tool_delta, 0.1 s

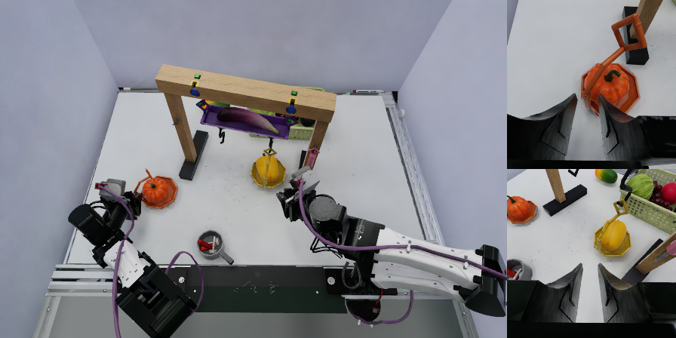R 89 746 366, -54 25 81, 83 1 55, 22. L -356 854 411, 16 22 96, 99 -1 -16, 31. Camera 944, 1 86 51, 100 -1 0

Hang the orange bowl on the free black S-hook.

R505498493499499501499 L498499502502500500499
